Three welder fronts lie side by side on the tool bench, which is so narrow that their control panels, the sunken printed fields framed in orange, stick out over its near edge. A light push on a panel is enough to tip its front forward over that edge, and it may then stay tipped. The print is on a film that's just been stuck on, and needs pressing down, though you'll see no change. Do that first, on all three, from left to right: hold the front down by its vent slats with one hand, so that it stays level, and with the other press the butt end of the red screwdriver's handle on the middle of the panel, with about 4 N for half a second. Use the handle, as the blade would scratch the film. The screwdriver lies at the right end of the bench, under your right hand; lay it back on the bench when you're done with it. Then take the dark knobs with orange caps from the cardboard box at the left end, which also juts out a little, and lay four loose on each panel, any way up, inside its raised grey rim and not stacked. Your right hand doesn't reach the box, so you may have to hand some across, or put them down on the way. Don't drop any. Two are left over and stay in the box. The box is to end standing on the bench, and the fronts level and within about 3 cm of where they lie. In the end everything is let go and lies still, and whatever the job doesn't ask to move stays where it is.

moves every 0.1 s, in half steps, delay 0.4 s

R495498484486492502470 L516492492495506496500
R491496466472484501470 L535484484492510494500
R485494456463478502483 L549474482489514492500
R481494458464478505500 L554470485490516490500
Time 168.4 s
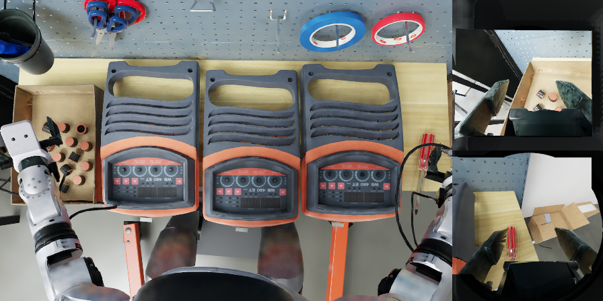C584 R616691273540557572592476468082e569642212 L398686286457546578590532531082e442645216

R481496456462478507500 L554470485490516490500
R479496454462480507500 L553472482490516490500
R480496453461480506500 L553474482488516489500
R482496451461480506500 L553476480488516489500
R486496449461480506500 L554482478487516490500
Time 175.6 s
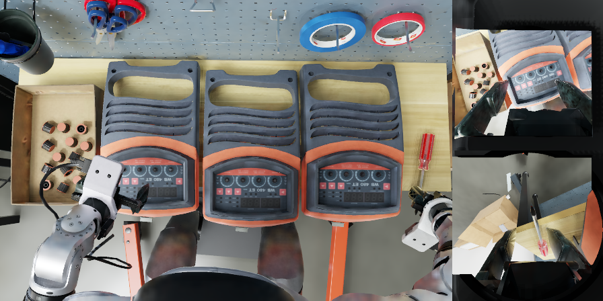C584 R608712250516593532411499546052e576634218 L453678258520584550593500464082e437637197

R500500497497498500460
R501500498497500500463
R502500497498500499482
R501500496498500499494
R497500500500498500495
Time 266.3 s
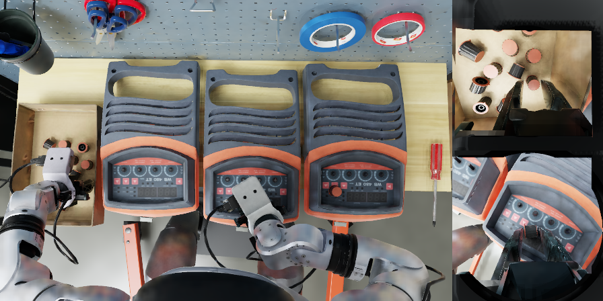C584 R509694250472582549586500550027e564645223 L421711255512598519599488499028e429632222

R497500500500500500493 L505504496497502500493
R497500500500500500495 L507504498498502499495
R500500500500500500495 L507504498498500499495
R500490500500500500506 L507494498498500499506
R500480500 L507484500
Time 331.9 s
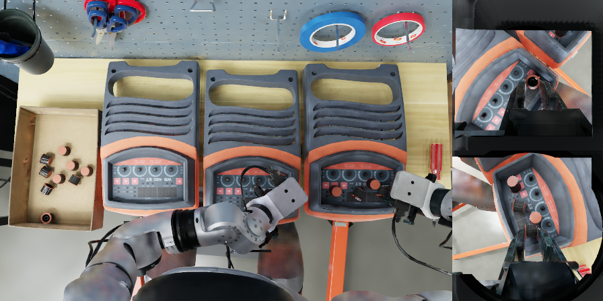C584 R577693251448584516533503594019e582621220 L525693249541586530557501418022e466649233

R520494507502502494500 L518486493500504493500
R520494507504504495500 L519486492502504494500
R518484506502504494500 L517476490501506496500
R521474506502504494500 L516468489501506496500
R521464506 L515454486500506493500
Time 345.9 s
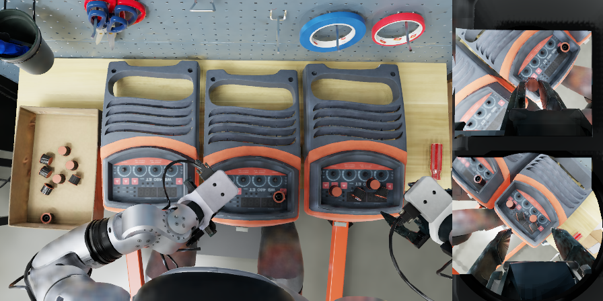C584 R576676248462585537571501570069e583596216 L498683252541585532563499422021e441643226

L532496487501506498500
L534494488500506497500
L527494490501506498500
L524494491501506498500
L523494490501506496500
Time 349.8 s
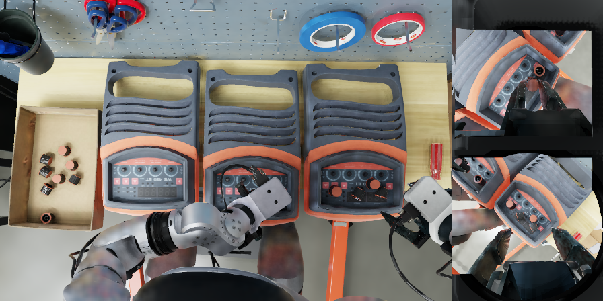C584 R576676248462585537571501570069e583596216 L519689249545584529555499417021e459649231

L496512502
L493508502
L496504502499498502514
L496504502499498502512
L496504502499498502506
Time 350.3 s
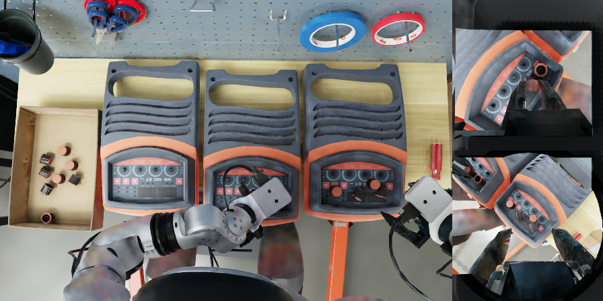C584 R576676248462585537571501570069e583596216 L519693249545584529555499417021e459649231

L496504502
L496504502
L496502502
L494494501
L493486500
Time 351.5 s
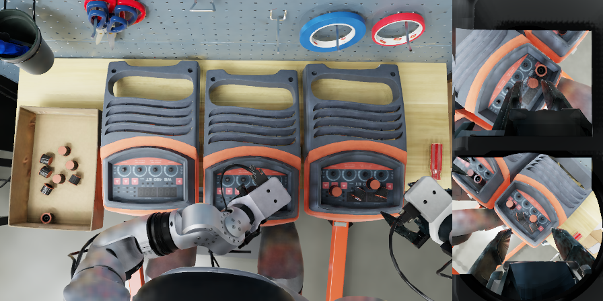C584 R576676248462585537571501570069e583596216 L518688250544584530556500417032e457649230

L430496507498480499500
L430496510500478497500
L429494514501478496500
L431496516501478498500
L430494517502478497500
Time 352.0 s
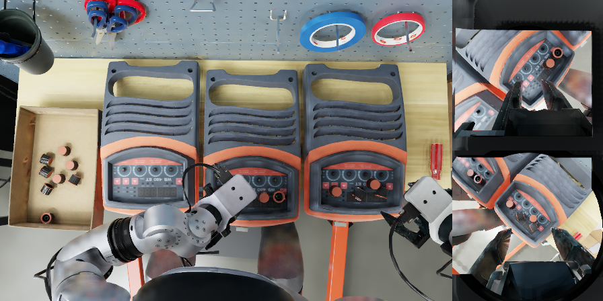C584 R576676248462585537571501570069e583596216 L502685251540585533563500423032e445646226

L425494516501478498500
L428496516503480500500
L430494520504480498500
L423496520503478500500
L423496520504478501500
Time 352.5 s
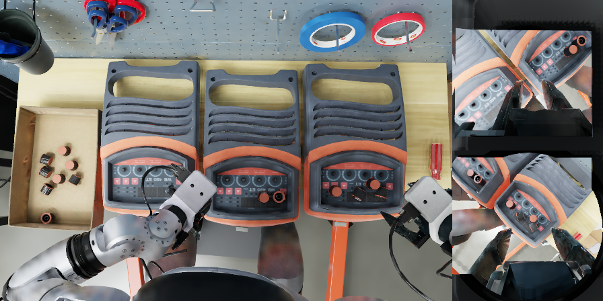C584 R576676248462585537571501570069e583596216 L484685251535586538576498435032e432636219

L422496521503478502500
L417498520502476501500
L420498520502478501500
L418498519503478500500
L414496521503476502500
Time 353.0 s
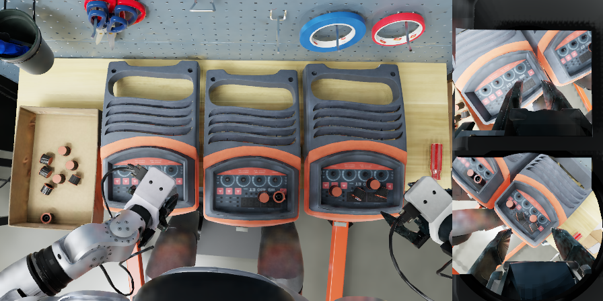C584 R576676248462585537571501570069e583596216 L471685253530586542584498445032e425626213

L416496522503478502500
L416496522503478502500
L409496522502478504500e497476488
L413496520502478504500e498482489
L412496521502478504500
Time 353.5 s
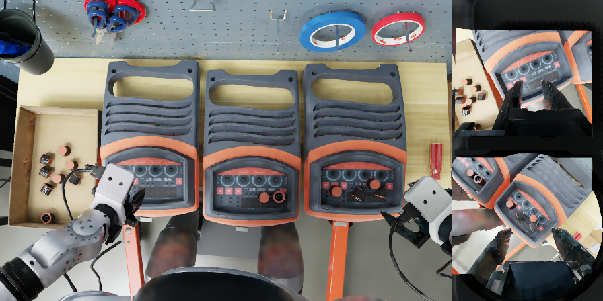C584 R576676248462585537571501570069e583596216 L454685255523586546591498459032e421616210

L408496519502476504500
L411496516501478506500
L409496514501478506500
L405496516499478504500
L408496513499478504500
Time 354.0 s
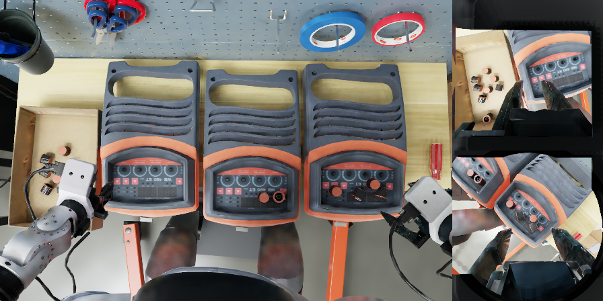C584 R576676248462585537571501570069e583596216 L438685257516586549596497474032e421612207

L413514512499474504500
L420530513501472506500
L439530504498478506500
L457538490492484507500
L470540493495488506500
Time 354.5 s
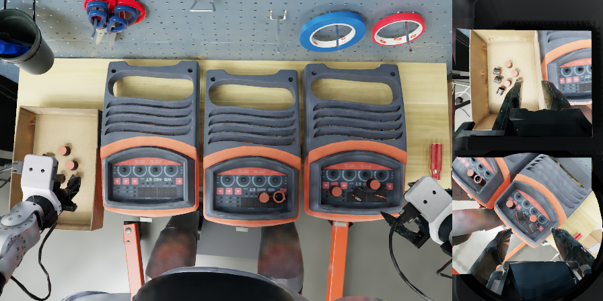C584 R576676248462585537571501570069e583596216 L421686260507585552599497490032e421613208

L475540496496486505500
L472524491495490506500
L473518492497492508500
L476518495497494508500
L478518496497492508500
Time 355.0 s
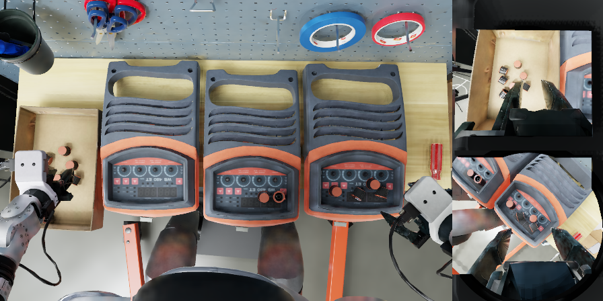C584 R576676248462585537571501570069e583596216 L417694262502585553600496504032e423621209

L475514496497492508500
L475514496498492506500
L475514496498494506500
L475514494498494506500
L476508495498494506500
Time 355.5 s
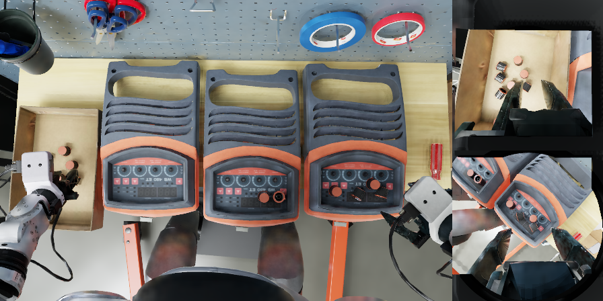C584 R576676248462585537571501570069e583596216 L417699262500586551600496508032e425626210

L478502496498496506500
L478496496500496507500
L478496496500498507500
L480496497
L480496497
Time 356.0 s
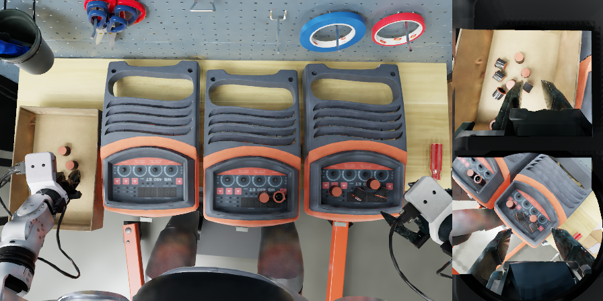C584 R576676248462585537571501570069e583596216 L416702262498586551599496510032e426628211

L480496497
L478494496
L480494497499496504500
L480494497
L480496497
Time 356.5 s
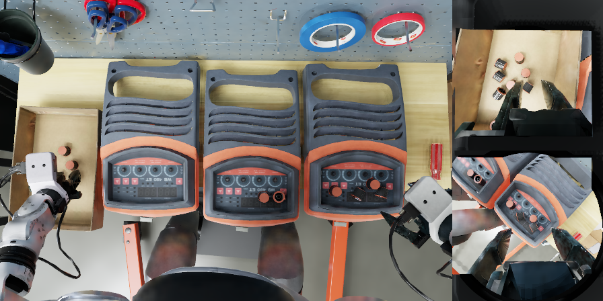C584 R576676248462585537571501570069e583596216 L416702262497586551599497510032e426628211

L480494497
L480494497499496504500
L480494497
L480494497
L480494497
L480494497
L481496496
L485498496
L491498498
L493498500
L494498501
L496498499
L494498501
L496498499
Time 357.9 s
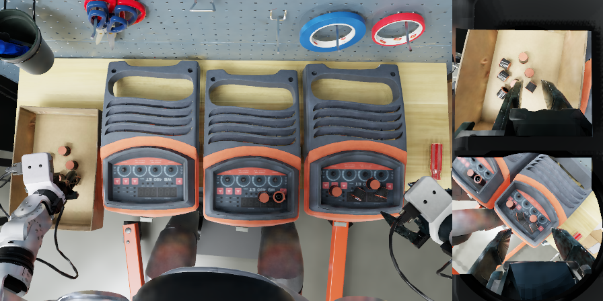C584 R576676248462585537571501570069e583596216 L414702261495586551599499511032e426629212

L496498499
L490516510
L486534522
L486540519
L486540505495502504500
L490530503
L492526504
L493520502
L494516501
L496510499
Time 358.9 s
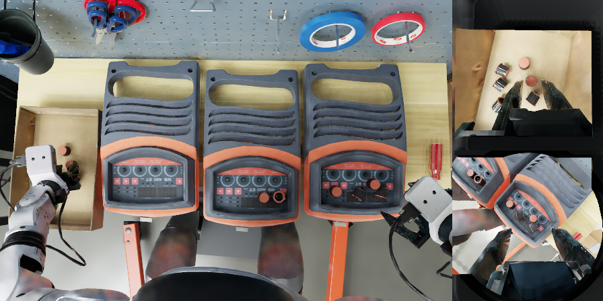C584 R576676248462585537571501570069e583596216 L413709267495586551599498512032e430634218

L498506499
L500502500499502502495
L502500501500502500495
L502500501500502500493
L502500501500502500493
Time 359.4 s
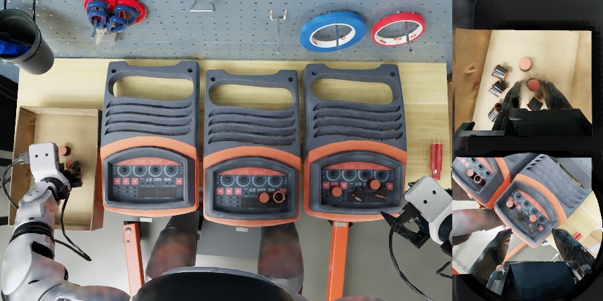C584 R576676248462585537571501570069e583596216 L412712267495586550599499512032e432637222

L502502501500502500493
L502500501500502500493
L500500500502500501493
L500500500499500502495
L500500500499500502495
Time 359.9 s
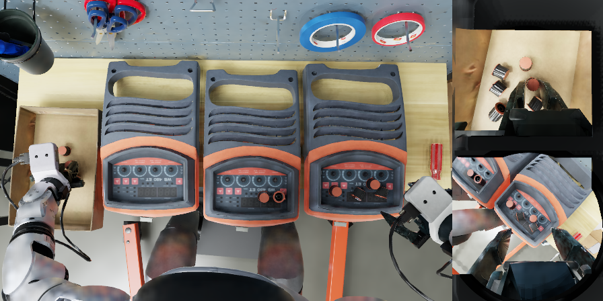C584 R576676248462585537571501570069e583596216 L412712267495586550599499512022e432637222

L502492501500500500506
L502480504
L501464508
L502454514
L506440512501508498500
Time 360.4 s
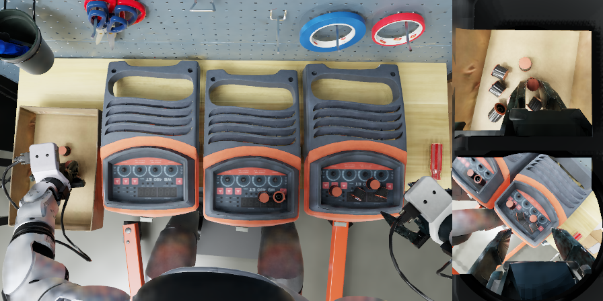C584 R576676248462585537571501570069e583596216 L412712267495586550599499512021e432636221

L507432508501516498500
L508426509502520497500
L512426511504520495500
L517426510504522495500
L522426507504524495500
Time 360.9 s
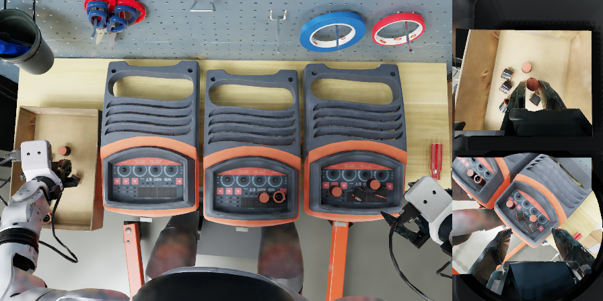C584 R576676248462585537571501570069e583596216 L411701267496587549600501506021e426629217

L550444503504524495500
L573458500506524495500
L572472504508520496500
L570478503507520498500
L576486499506520499500
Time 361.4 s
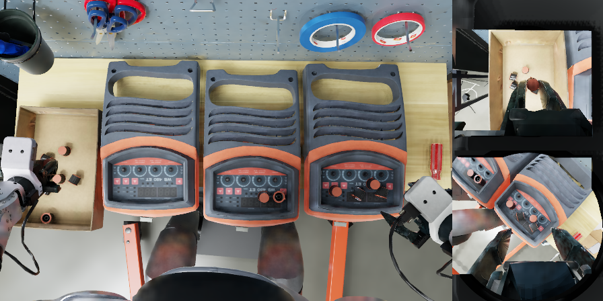C584 R576676248462585537571501570069e583596216 L412688266504587549600501491021e421617214

L575492494504518498500e502504487
L576494492504520498500e502510487
L577496488503520500500
L571496486503520502500
L576500482502520501500
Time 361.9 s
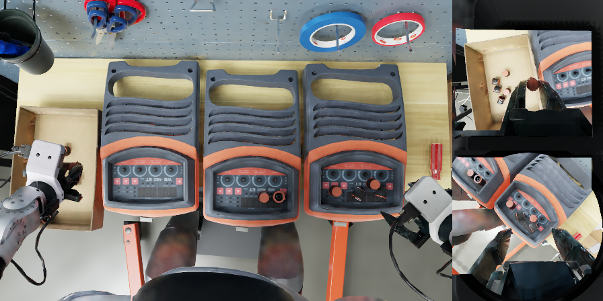C584 R576676248462585537571501570069e583596216 L430684264515586549597498474021e420612212

L580500483500520500500
L576500482500520500500
L575500476500520500500
L580500477500520500500
L577500478500520500500
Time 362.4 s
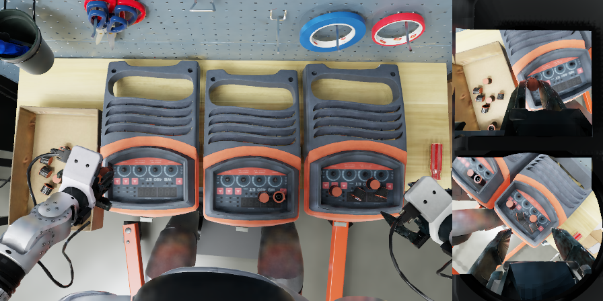C584 R576676248462585537571501570069e583596216 L444683262521585548592499462021e421614211

L578502476498522499500
L579502472498522499500
L575500476498520499500
L576502472499520502500
L579502472499522502500
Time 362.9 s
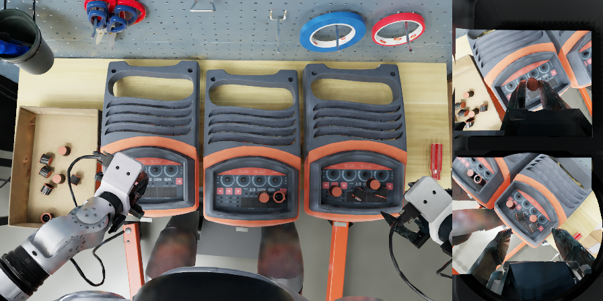C584 R576676248462585537571501570069e583596216 L462683259528585545585499448021e423622213

L576500472499522502500
L574500471499522502500
L577500470497524500500
L573500472498522499500
L570500470497522500500
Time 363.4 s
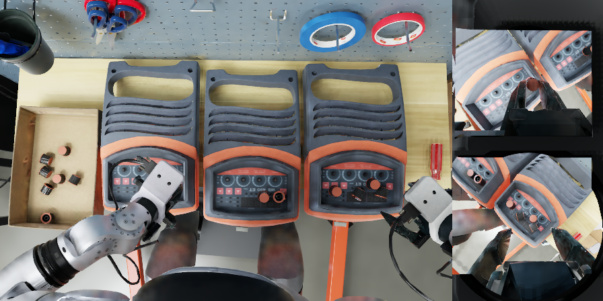C584 R576676248462585537571501570069e583596216 L477683256534584541578499438021e428631216

L566502472497520500500
L558502476499520502500
L541504478499516502500
L534502481497514500500
L534500485498512499500
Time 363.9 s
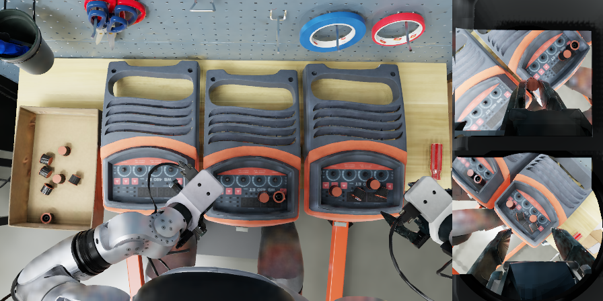C584 R576676248462585537571501570069e583596216 L493683252540584537568500427021e437641221

L532496487500510497500
L528498486498510499500
L526496489498508499500
L526496489500508497500
L524496488500508497500
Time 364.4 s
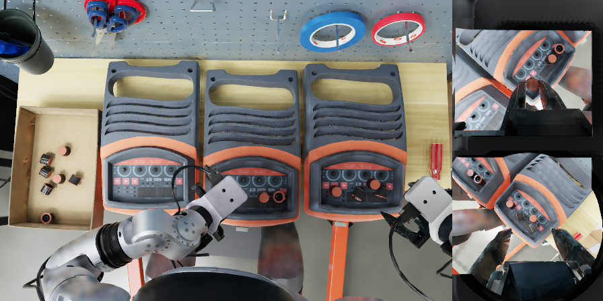C584 R576676248462585537571501570069e583596216 L501684250542585532561500421021e444645225

L524496488501510498500
L519496492501508498500
L513496492
L511496496
L511494496
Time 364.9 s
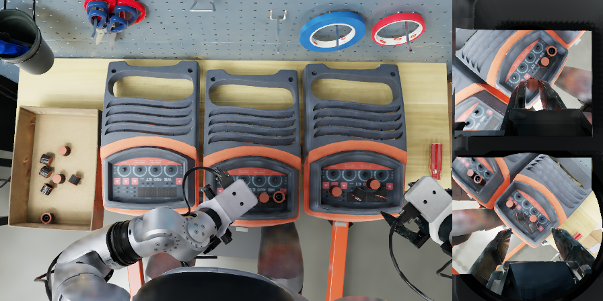C584 R576676248462585537571501570069e583596216 L505684248543585530558500418021e447647226

L511494496
L511494496
L511494496
L511494496
L511494496
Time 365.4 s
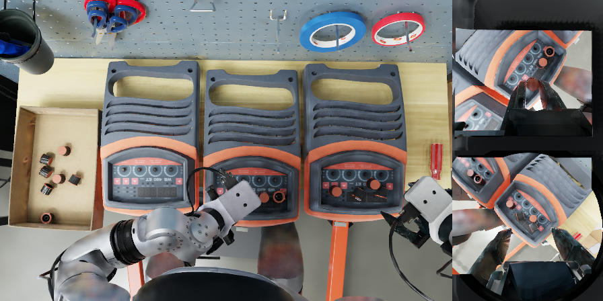C584 R576676248462585537571501570069e583596216 L506684248543585529557500418021e449647227

L509494494
L509494494
L511494496
L511494496
L509494494
L509494494
L511494496
L511494496
L509494494
L509494494
L509494494
L511494496
L511494496
L509494494
L509494494
L509494494
L509494494
L529512502
L547530510
L537538510
L519536504
L510524500
L507518500
L507512500
L506508499
L506504499
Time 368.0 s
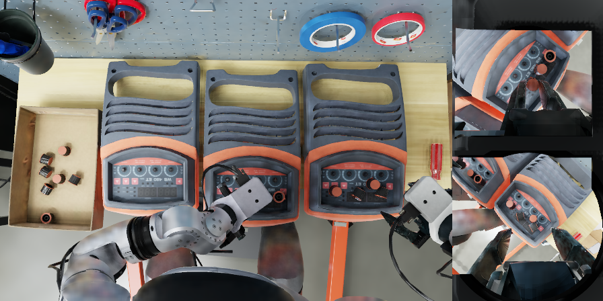C584 R576676248462585537571501570069e583596216 L511691249543585529556499417021e452648228

L508498499
L507498498500502497514
L507496498500502497512
L508496499500502497506
L506496499
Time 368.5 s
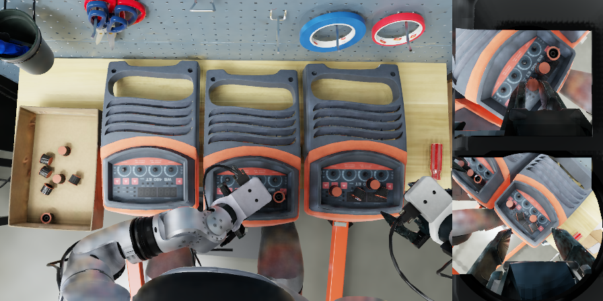C584 R576676248462585537571501570069e583596216 L511694249543585529556500417021e451648228

L506496499
L506494499
L506486499
L504478498
L502464497
L502458494
L474458495500500497505
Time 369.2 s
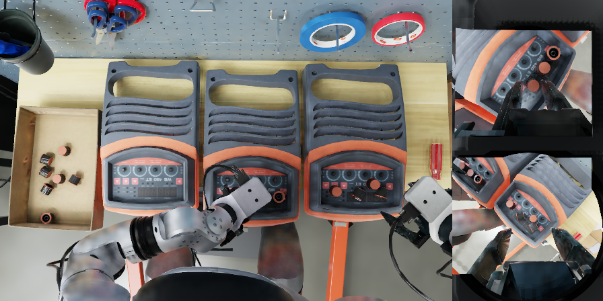C584 R576676248462585537571501570069e583596216 L511694249543585529556499417032e451648228

L448462496500498497505
L448466499
L450474500499494494500
L443484500498488496500
L447488500498488496500
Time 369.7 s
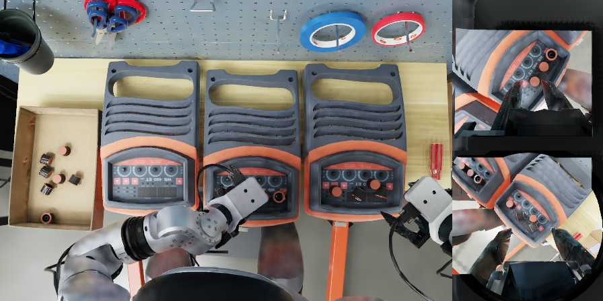C584 R576676248462585537571501570069e583596216 L507688250543585530557500418034e449647227

L449488504499488494500
L442490507499486494500
L447490508501488496500
L449488512502488494500
L442490511502488494500
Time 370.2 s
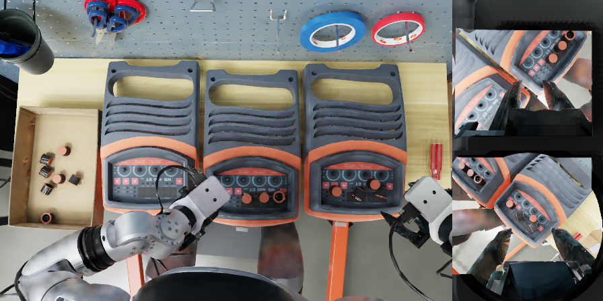C584 R576676248462585537571501570069e583596216 L491686249539587531563500422036e436640223

L444490511504488495500
L444490515504486495500
L435492516502486497500
L439494514503488500500
L440494517504486498500
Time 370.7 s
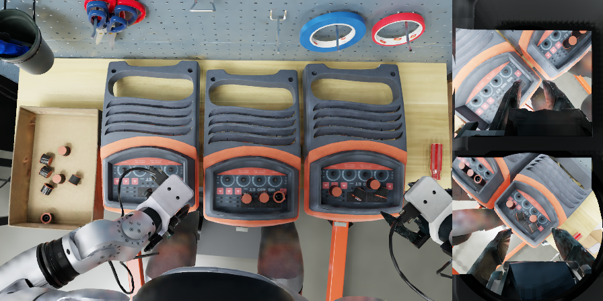C584 R576676248462585537571501570069e583596216 L476685249535588532570498429036e426628217

L432494517504484498500
L435496514503486500500
L435494516504486498500
L430494517501486498500
L434496515503486500500
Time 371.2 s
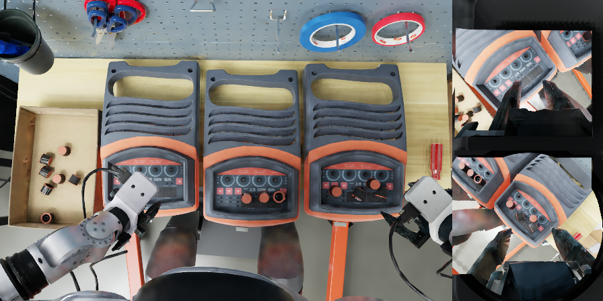C584 R576676248462585537571501570069e583596216 L460685250531588535578498437036e421615214

L431496518503486500500
L425496516503484500500
L428496513502486501500
L428496513502486501500
L422496514500484503500
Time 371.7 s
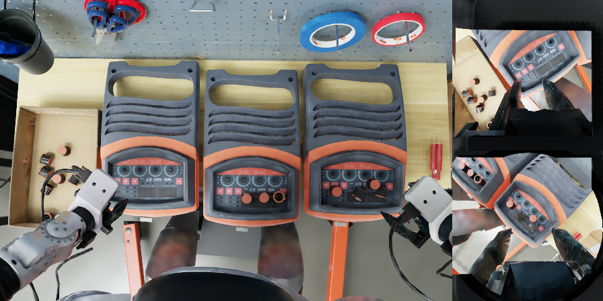C584 R576676248462585537571501570069e583596216 L445685251528588538583498444036e420606213

L426498512500486503500
L424498511500486503500
L417500508500484503500
L422500507500484503500
L432518507499482504500
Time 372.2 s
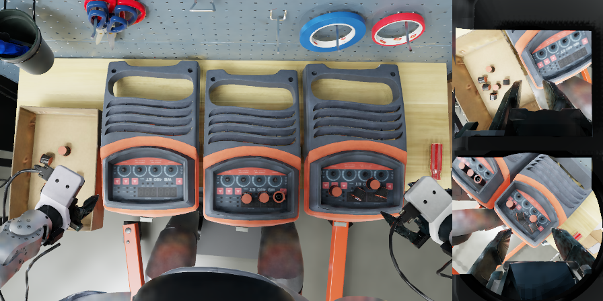C584 R576676248462585537571501570069e583596216 L432684252524589539588498452036e420604213

L441536506498482503500
L455536496495486504500
L469540484491490506500
L482540487494492505500
L488542493495494504500
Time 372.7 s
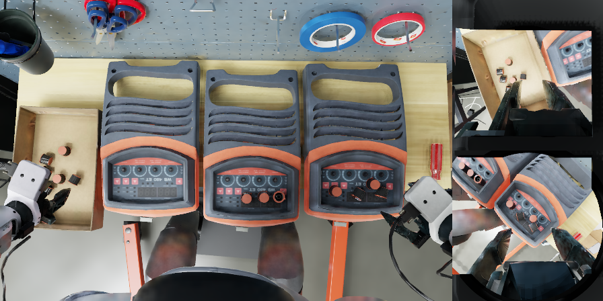C584 R576676248462585537571501570069e583596216 L418686255520588543593498462036e420607212

L484526491495496506500
L484522491496496505500
L488520493496496505500
L488522496498496503500
L489518494498496503500
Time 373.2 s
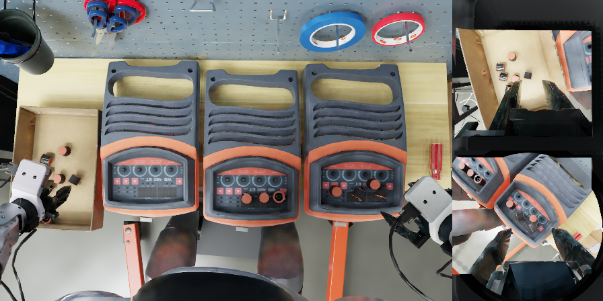C584 R576676248462585537571501570069e583596216 L415694255516589543595498469036e421617212

L489518494498496503500
L490516497
L490516497498496503500
L489512494
L489506494
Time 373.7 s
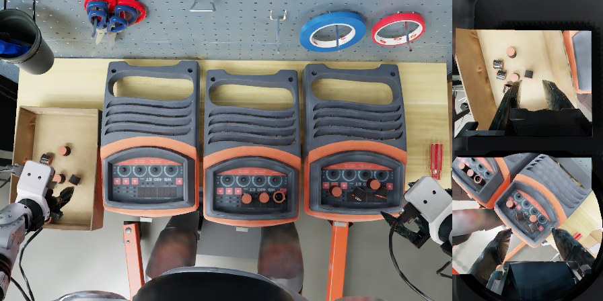C584 R576676248462585537571501570069e583596216 L415699255515589542596498471036e423621212

L489502494
L494500495
L492500497
L492500497
L492500497
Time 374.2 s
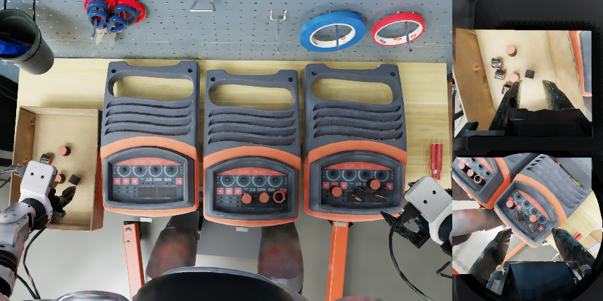C584 R576676248462585537571501570069e583596216 L414701255514590542596498472036e424624213

L494500498
L492500497
L492500497
L494500498
L494500498
L492500497
L492500497
L494500498
L494500498
L492500497
L492500497
L492500497
L494500498
L494500498
L494500498
L492500497
L492500497
L494500498
L496518505493506510500
L499536514486512519500
L497542510482514521500
L490540497482512521500
L487532490485508516500
L489526494488508513500
L491518496490506510500
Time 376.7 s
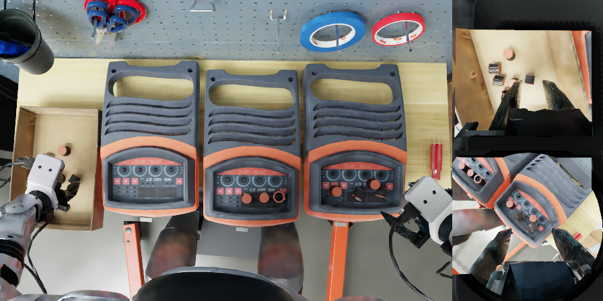C584 R576676248462585537571501570069e583596216 L416705259511592537594503467036e425627216

L492514497493504510500
L494508495495502506500
L495504496
L494500498499500502495
L496500499499500502495
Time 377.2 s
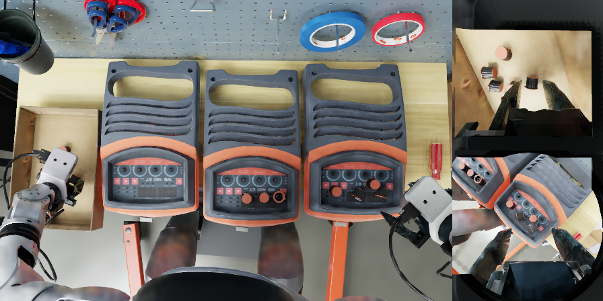C584 R576676248462585537571501570069e583596216 L415710258505595530592508461036e427631221

L497500500499500502493
L497500500500500500493
L497500500500500500493
L497500500502500501493
L499500502502500501493
